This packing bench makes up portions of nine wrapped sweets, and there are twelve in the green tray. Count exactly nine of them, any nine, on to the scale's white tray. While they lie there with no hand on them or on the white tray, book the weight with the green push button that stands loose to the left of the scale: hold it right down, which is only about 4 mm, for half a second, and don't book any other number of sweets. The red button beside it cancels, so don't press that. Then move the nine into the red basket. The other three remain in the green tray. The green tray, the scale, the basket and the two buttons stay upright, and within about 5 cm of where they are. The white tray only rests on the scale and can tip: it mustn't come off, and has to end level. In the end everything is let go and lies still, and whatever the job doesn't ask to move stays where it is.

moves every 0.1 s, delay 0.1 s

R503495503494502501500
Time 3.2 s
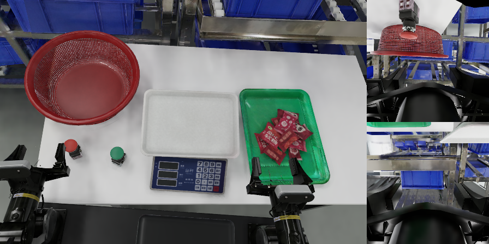C566 R576664302497515599400499498086 L426676307495530595400505493086

R506490507487504501500
R508485511483506502493
R510479515484507502493
R511480518484507503493
R511482520483507503495
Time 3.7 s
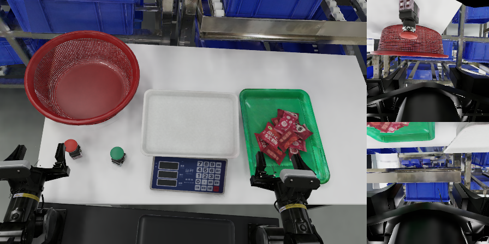C566 R578663305502535594400497503080 L426676307495530595400505493086

R511485522483508504494
R512488524483508504500
R513491526483508504494
R515493527482508502495
R516496529482508502494
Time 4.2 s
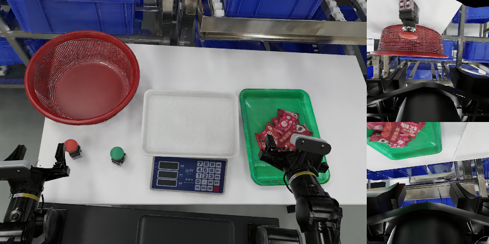C566 R582660314508559581401492515071 L426676307495530595400505493086

R517498529483509503500
R519502529483509502494
R520505529482509502495
R521508528482508502494
R522510527483509503500
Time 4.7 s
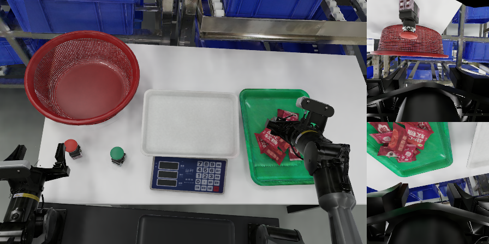C566 R589664327512579560405492529062 L426676307495530595400505493086

R522514524483509503495
R521515523483509503500
R522517520483509503500
R522518517483508503500
R522519513483508503500
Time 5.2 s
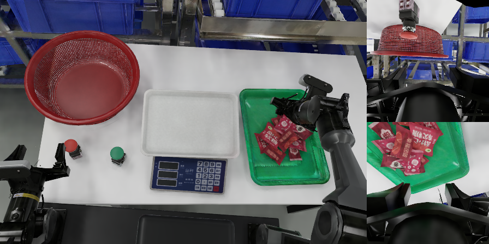C566 R597676340512592537409495541056 L426676307495530595400505493086

R521519511484508503500
R521519507484508503500
R520519505485508502500
R514505498489506501500
R512502495490505501500
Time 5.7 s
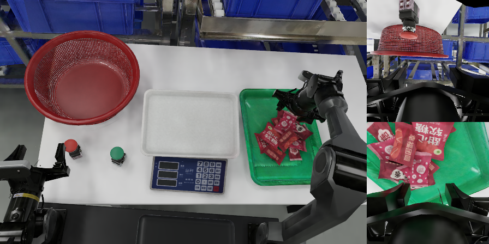C566 R605692348508598515414500551056 L426676307495530595400505493086

R513500494491504501500
R514500494491505501500
R510493491492504500500
R508489490493503500500
R507487489494502500500
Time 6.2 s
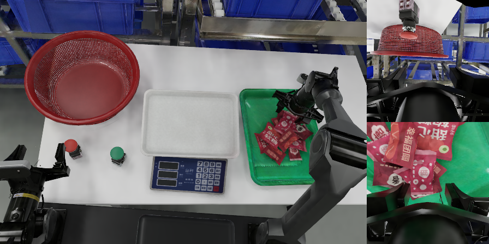C566 R609702351506600505417502555056 L426676307495530595400505493086

R507486489494502500500
R507485488494502500500
R506483488494502500500
R506482488495502500500
R506482488495502500500
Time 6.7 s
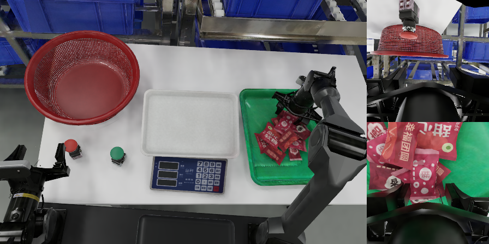C566 R611706351505600500418504557056 L426676307495530595400505493086

R506481489495502500500
R505478488495502499500
R504475488496502499500
R503473487497501499500
R503472487
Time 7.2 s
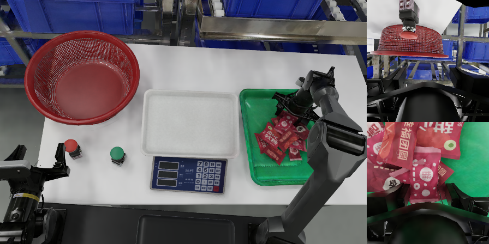C566 R612709351504600498419505558056 L426676307495530595400505493086

R503472487
R503473487
R502475488
R501480491
R500489493
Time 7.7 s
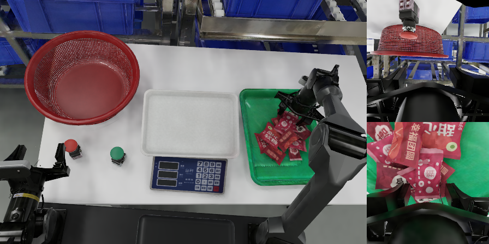C566 R612703349505600497419506558056 L426676307495530595400505493086

R499496495
R499500497
hold
hold
hold
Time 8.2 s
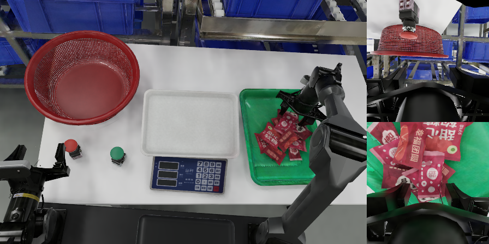C566 R612702348505600495419507558056 L426676307495530595400505493086

R500509499
R500516499
R500520500
R500517501
R500517501
R500517501
R500517500
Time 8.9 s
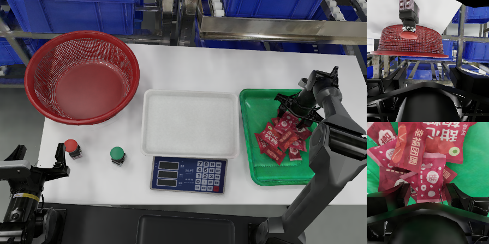C566 R612706348505600495419507558056 L426676307495530595400505493086

R500517500
R500516501
R500516501
R500515500
R500513499
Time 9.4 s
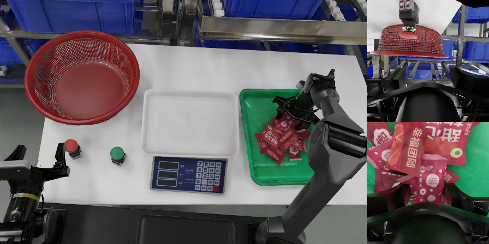C566 R612709348505600495418507558056 L426676307495530595400505493086

R500512499
R500511499
R500511499
R500511499
R500511499
R499510499
R500509499
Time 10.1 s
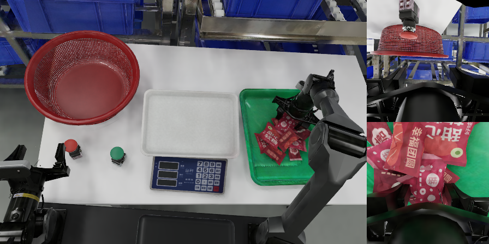C566 R612710348505600496418506558056 L426676307495530595400505493086

R500509499
R500508499
R500507499
R499507499
R499507499
R500507499
R500507499
R499507499
R500507499
R500507499
R499507499
R499503499
R500499499
R500499499499500501495
R499500499499500501495
R499500499499501501492
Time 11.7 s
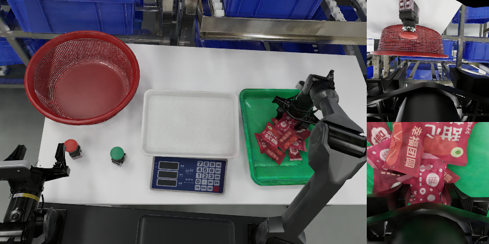C566 R612710348505600496419506558054 L426676307495530595400505493086

R499500498499501501494
R499501498
R499501498
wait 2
R499504499
R499507499
R499507499
R499506499
R499506499
R499506499
R499506498499500500495
R499506499499500500495
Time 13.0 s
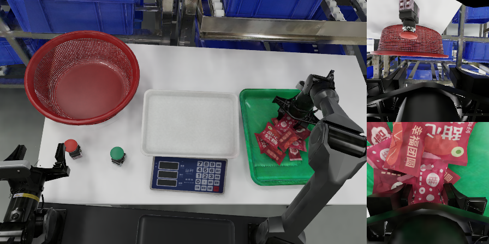C566 R612710348505600496419506558048 L426676307495530595400505493086

R499506499499500500492
R499506498499500500492
R499506498499500500492
R499506498499500500492
R499506499499500500492
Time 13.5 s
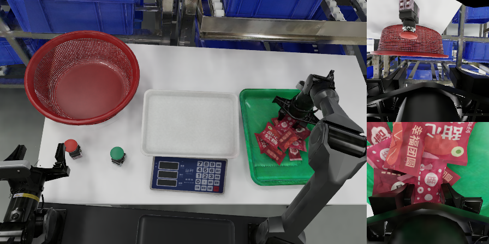C566 R612710348505600496419506558040 L426676307495530595400505493086

R499506498499500500495
R499506498499500500506
R499499498
R499492499
R499478498501500501500
R499464499504500501500
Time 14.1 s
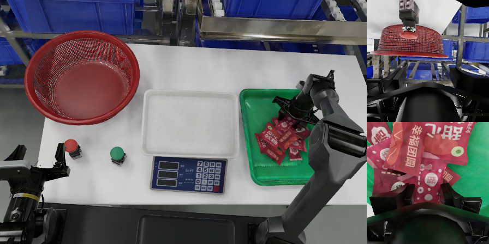C566 R612710348505600496419506558039 L426676307495530595400505493086

R499449498507500501500
R499436501511499501500
R498430502513498501500
R498430502513498501500
R498449502510498501500
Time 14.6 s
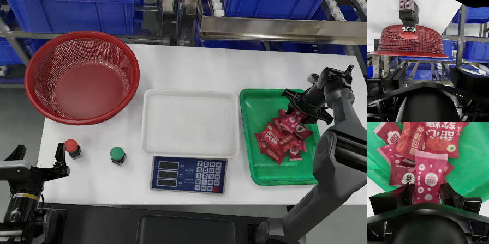C566 R613694347503600503420501559039 L426676307495530595400505493086

R498468503507498500500
R497482503504498500500
R497486504503498500500
R498486504504498499500
R498486505504498499500
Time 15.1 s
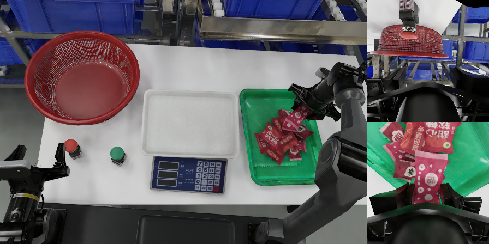C566 R613686347503600507419498559039 L426676307495530595400505493086

R498488504504499499500
R498491503
R498495502
R498499501
hold
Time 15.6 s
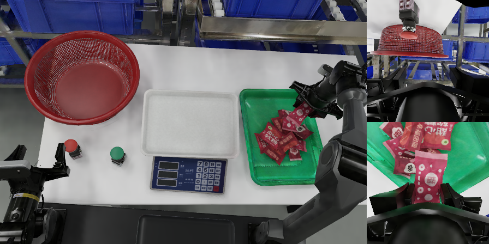C566 R613683348503599510419497559039 L426676307495530595400505493086

hold
R486500498500499501500
R472500495
R461501493500498502500
R458502493
R459503494500499502500
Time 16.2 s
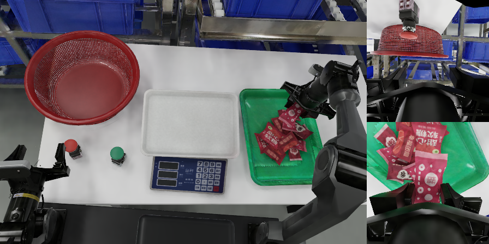C566 R604682346502600510417496556039 L426676307495530595400505493086

R460503494
R460504494500500502500
R460504494501500502500
R460505493
R460505493500500501500
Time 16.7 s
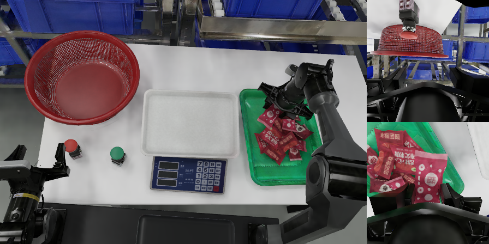C566 R586681344500599510415494553039 L426676307495530595400505493086

R460505494500500501500
R461505494500500501500
R461506494500500502500
R461506494
R461506494500500501500
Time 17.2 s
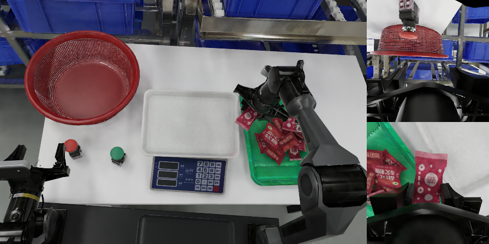C566 R568681342498599511414493550039 L426676307495530595400505493086

R460506494500500501500
R461506494500500501500
R461505494500500502500
R461505495500500502500
R460505496
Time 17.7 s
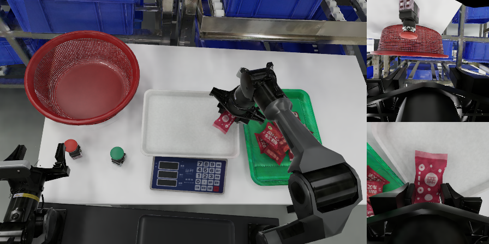C566 R551681338496599511413491548039 L426676307495530595400505493086

R459506496500500501500
R459507496499500501500
R460508496499500501500
R460508496499500501500
R460508495
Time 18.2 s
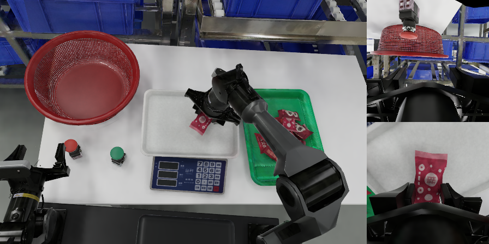C566 R533680337493599513411488545039 L426676307495530595400505493086

R460508494498500500500
R463509494
R468510495498500499500
R476510496
R485514498497500498500
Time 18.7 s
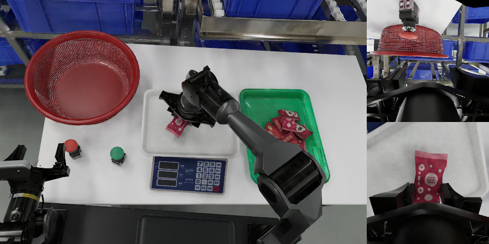C566 R516682335491599512411487543039 L426676307495530595400505493086

R492518500496501497500
R495519500496501496500
R497518500497501496500
R497515500497501497500
R498513500497501497500
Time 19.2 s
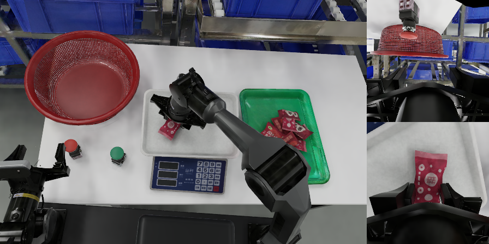C566 R512687334493599508410491543039 L426676307495530595400505493086

R500510501498501497500
R502507500499501498500
R503505500
R503505500
R503505500
R503505500
R503504500
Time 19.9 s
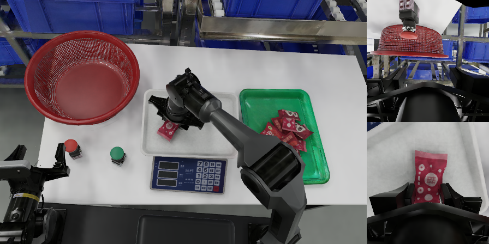C566 R511689334494600507410492543039 L426676307495530595400505493086

R503507500499501498500
R502509500498501497500
R502509500
R501506501499500498520
R501502501500500499520
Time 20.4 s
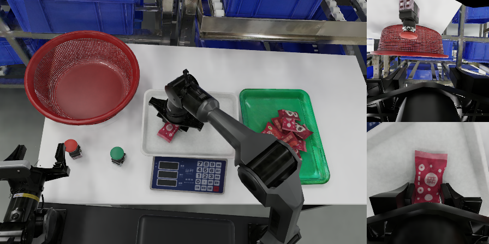C566 R512692334496600505411495544043 L426676307495530595400505493086

R501500502501500499511
R501499502
R501499502
R500499501
hold
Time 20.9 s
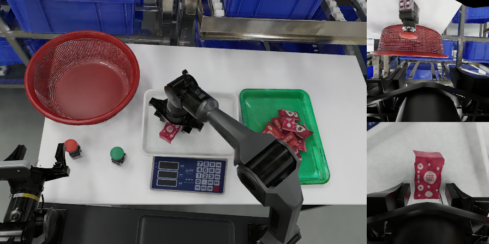C566 R512692334497600505411495544057 L426676307495530595400505493086

hold
hold
hold
R507482500503501504500
R514465499507502507500
R527468499506504507500
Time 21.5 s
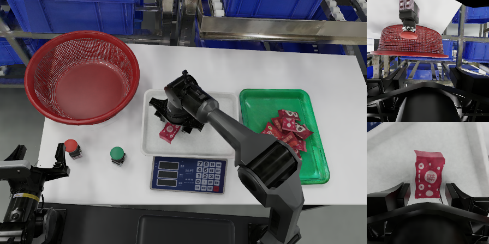C566 R513690333497600506411494545057 L426676307495530595400505493086

R536480501504506505500
R540494502501507503500
R541501501500508502500
R540501500500507503500
R539501501500507503500
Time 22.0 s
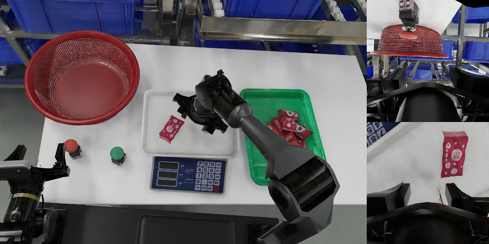C566 R530683332494599510416490554057 L426676307495530595400505493086

R539501501500507503500
R539502501500507503500
R539503501500507503500
R538503501500507503500
R538503501500507503496
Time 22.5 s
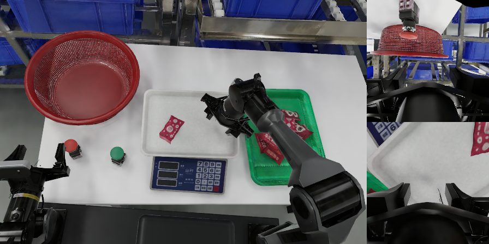C566 R546682331494599511422489562057 L426676307495530595400505493086

R539504500499507503500
R539505500499507503500
R539505500499507502500
R539505501499507502500
R539505501499507503500
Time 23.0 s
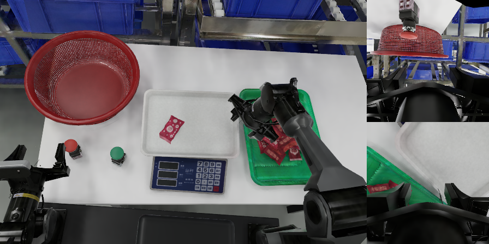C566 R564682330494599511430488570055 L426676307495530595400505493086

R539506500499507503500
R538507499499507503500
R537511499499507503500
R537513499499506503500
R536518500499506503500
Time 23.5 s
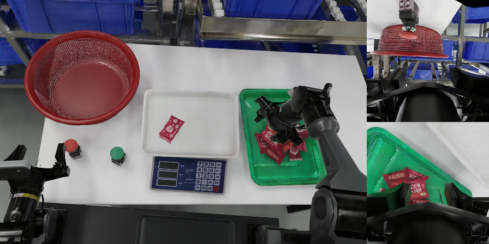C566 R583682329494599511438487578055 L426676307495530595400505493086

R535522501500505503500
R534528501499505503500
R532531501499504503500
R531532501500504503500
R531533501500504503500
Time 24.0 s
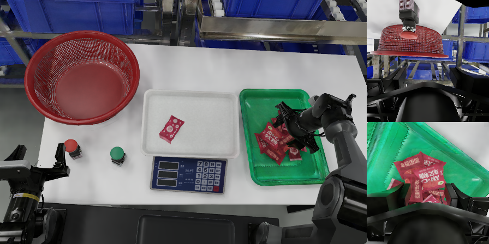C566 R597689328494599512443487581055 L426676307495530595400505493086

R530534501500504504500
R528534502500504504500
R518526501500503503500
R510526501501503503500
R505527501501502503500
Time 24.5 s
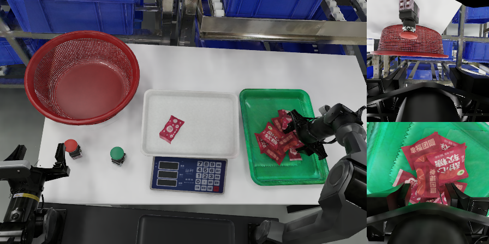C566 R609699327493599512447486584055 L426676307495530595400505493086

R504528501500502503500
R503524501
R501517500
R500511500
R499508499
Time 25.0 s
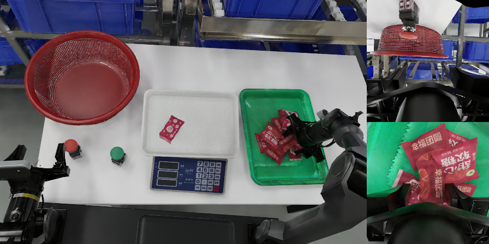C566 R611706327492599512448486584055 L426676307495530595400505493086

R498507499
R498507500
R498507499
R498510499
R499511499
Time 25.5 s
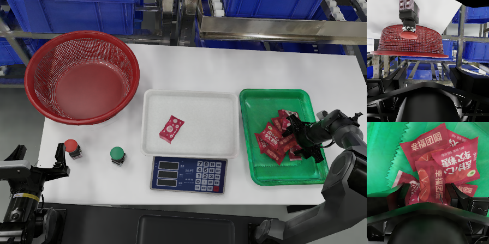C566 R610707327491599512449485584055 L426676307495530595400505493086

R499511500
R500510500
R500510500
R500509500
R500508500
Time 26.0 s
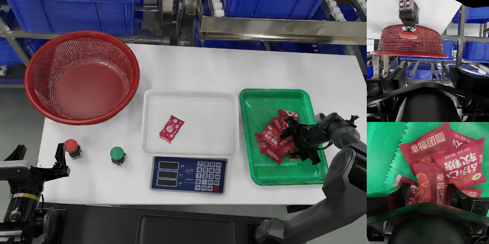C566 R610711327490599512449484585055 L426676307495530595400505493086

R499507500
R499507500
R500507500
R500506500
R500506500
R499507500
R499507500
R499507500
R500507500
R500507500
R499506500
R499506500
R499507500
R500503500
R500499500
R499499500500500500495
R499500500500500500495
R499500500500500500494
hold
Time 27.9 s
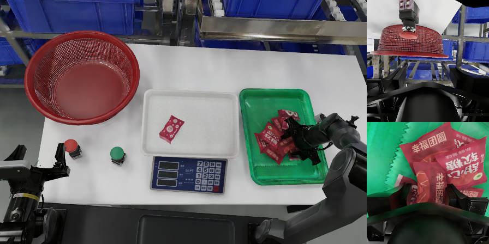C566 R610711327490599513449484585050 L426676307495530595400505493086

hold
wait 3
R499504501
R499507500
R500506500
R500506500
